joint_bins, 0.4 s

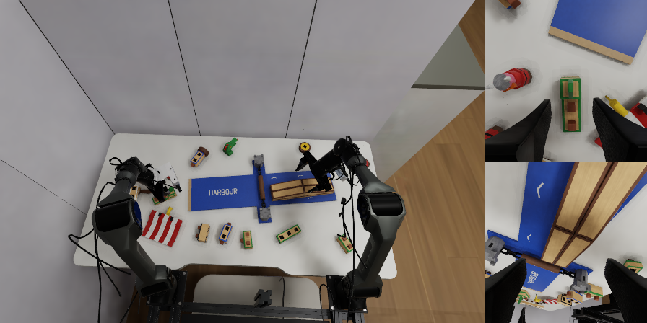R joints 4 116 -85 26 66 52, 383 -189 111, -7 43 -90, -87 -46 -15, 88. L joints 19 110 -66 -17 50 91, 350 358 84, 12 -23 -97, -88 -47 0, 45. Camera -82 42 1089, 48 1 -88, 2 -100 0

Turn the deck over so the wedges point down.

125 135 138 141 112 155 225 128 128 128 128 128 128 119
